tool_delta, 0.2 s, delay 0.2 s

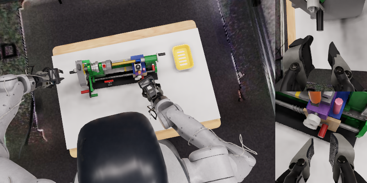R 44 1267 233, -42 57 70, 86 0 52, 24. L -363 1236 262, 65 67 36, 15 35 -92, 21. Camera 1361, 0 99 15, 100 0 0

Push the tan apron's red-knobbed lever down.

R500500502500500500501 L505501505500502500499
